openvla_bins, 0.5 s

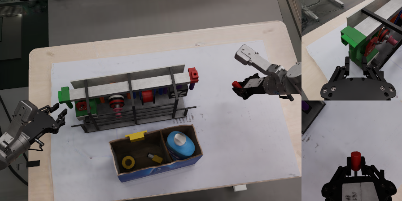R 279 -42 1009, -40 1 92, 65 -70 29, 18. L -269 30 936, 52 -55 66, 82 54 -20, 24. Camera 1030, 0 -36 -93

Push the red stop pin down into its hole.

90 117 82 187 57 148 0 128 128 128 128 128 128 88
